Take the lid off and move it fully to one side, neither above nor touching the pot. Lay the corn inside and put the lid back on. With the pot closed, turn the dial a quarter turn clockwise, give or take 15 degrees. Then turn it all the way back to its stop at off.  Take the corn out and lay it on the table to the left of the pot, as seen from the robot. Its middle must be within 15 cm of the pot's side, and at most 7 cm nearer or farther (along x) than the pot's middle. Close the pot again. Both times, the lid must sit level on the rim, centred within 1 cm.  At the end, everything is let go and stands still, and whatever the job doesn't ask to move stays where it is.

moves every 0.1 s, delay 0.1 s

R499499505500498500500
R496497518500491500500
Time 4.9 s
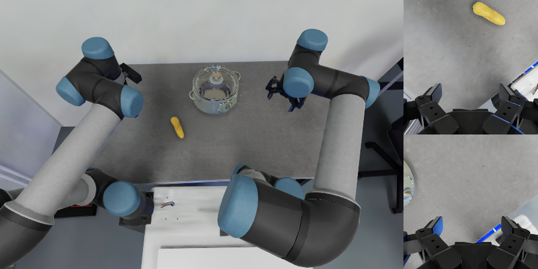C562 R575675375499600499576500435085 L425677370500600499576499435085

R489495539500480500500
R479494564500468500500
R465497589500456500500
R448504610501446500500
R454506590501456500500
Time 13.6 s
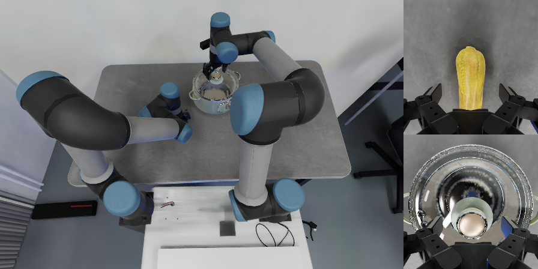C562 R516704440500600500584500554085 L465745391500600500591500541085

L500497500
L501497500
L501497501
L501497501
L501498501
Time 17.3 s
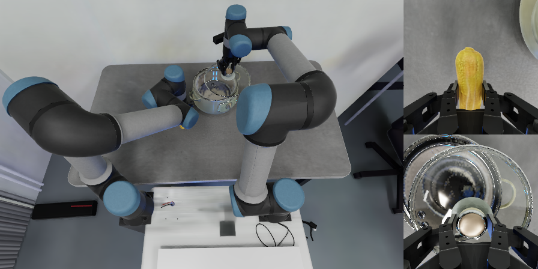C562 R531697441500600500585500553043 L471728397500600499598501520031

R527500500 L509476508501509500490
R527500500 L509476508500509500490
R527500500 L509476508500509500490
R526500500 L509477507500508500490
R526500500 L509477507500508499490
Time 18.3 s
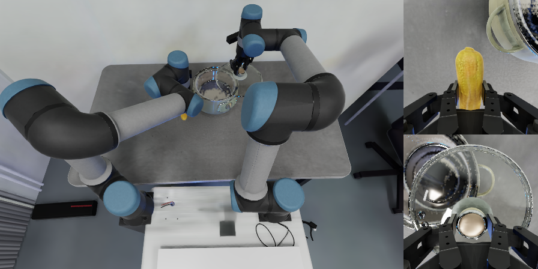C562 R546697441500600500585500553043 L476715402500600500600500503031

R526500500 L512479510500509500490
R526500500 L513480510500509500490
R527500500 L514483512500510500490
R527500500 L515485512500510500490
R527500499 L516488514500510500490
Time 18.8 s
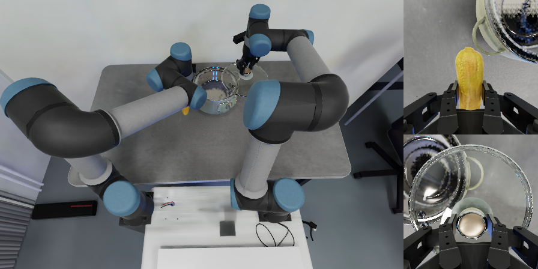C562 R553697441500600500585500553043 L479708405500600500600500494031

R527500499 L517491514500510500490
R526500499 L518493515500509500490
R526500500 L518496516500509500490
R526500500 L519497516500509500490
R527500500 L519499516500509500490
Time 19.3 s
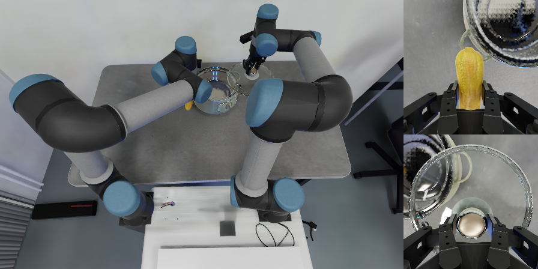C562 R562697441500600500585500553043 L485705410500600500599500483031

R527500500 L519500516500509500490
R527500500 L519500516500509500490
R527500500 L519500516500509500490
R527500499 L519500517500509500490
R527500499 L519501517500509500490
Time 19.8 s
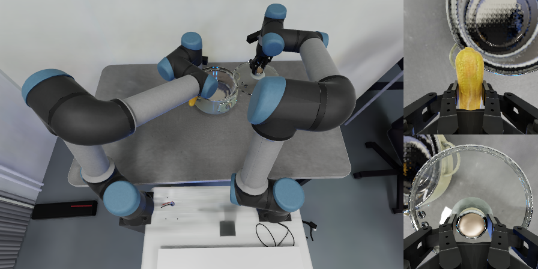C562 R569697442500600500585501553043 L490705415500600500597500475031

R526500499 L519501516500508500490
R526500499 L519501516500508500490
R526500500 L519501516500508501490
R527500500 L519501516500509501490
R527500500 L519501516500509501490
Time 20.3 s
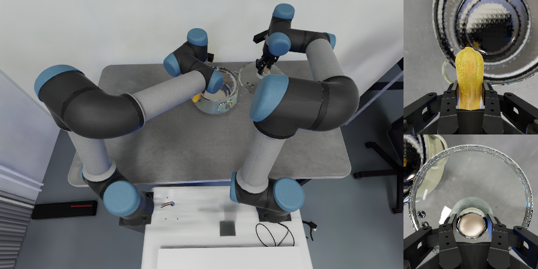C562 R576697442500600500585501553043 L495705420500600500594500467031

R527500500 L519501516500509500490
R527500500 L519501516500509500490
R527500500 L519500516500509500490
R526500500 L519500516499508500490
R522500501 L519501516499508500490
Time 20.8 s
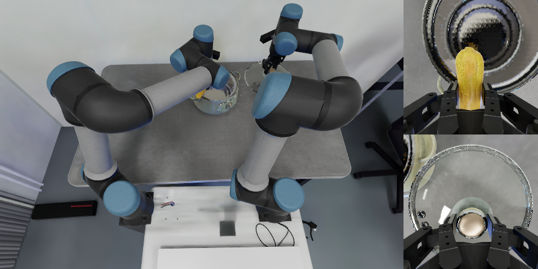C562 R584696442500600500585500553043 L501705425500600500591500458031

R518501501 L519501516499508500490
R514501501 L519501516500509500490
R512502501 L519501516500509500490
R510502501 L519502516500509500490
R510502500 L519502516500509500490
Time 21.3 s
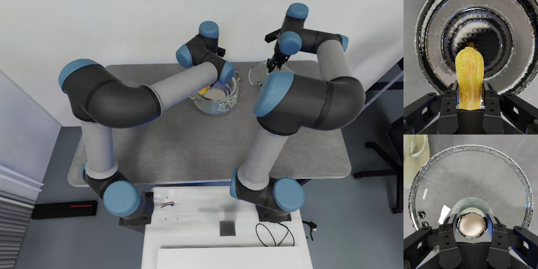C562 R588696442500600500585500553043 L505705430500600500587500452031

R509502500 L519504516500510500490
R509503500 L519506515500510500490
R508503501 L518509515500511500490
R508503501 L517511514500511501490
R507502501 L516514513500509501490
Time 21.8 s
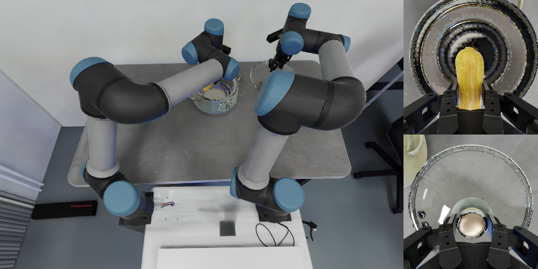C562 R590696442500600500585500553043 L511707436500600500582500442031

R507502501 L514517511500506501490
R507502501 L512519510500504500490
R507502501 L510521508
R506503501 L508523506
R506503500 L506524505
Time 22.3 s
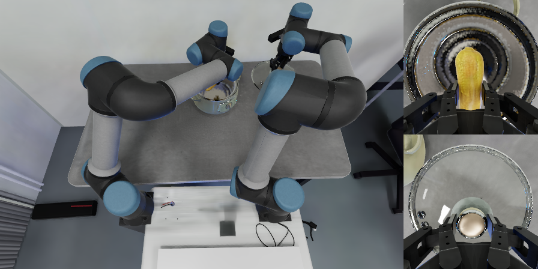C562 R591696442500600500585500553043 L514711439500600500579500438031

R506503500 L505525503
R505503500 L503525501
R505503501 L502525500
R504503501 L501524499
R504503501 L501523499
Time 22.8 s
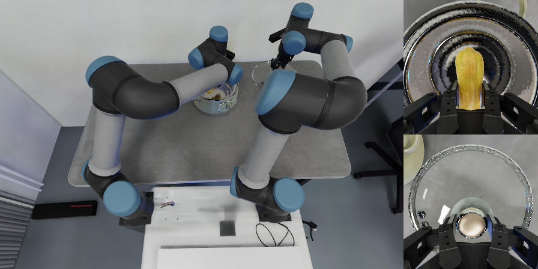C562 R592696442500600500585500553043 L515718440500600501578500438031

R504503501 L500521499
R504502501 L500519499
R504502500 L500517498
R503502500 L500515498
L500514498
